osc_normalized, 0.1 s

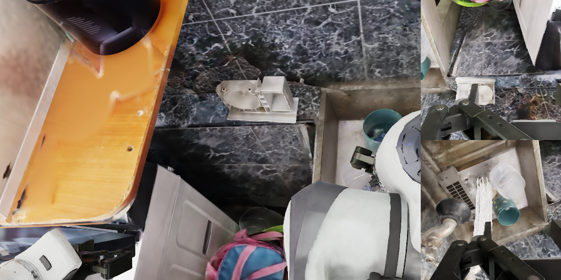R 413 -202 545, 27 9 -96, 30 94 17, 71. L 241 274 589, 46 1 -89, 1 100 2, 88. Camera 165 -197 1218, 39 41 -83, 17 -91 -37

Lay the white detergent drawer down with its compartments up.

[0.054, 0.047, -0.035, 0.036, 0.034, -0.051, -0.59, 0.000, 0.000, 0.000, 0.000, 0.000, 0.000, -1.00]
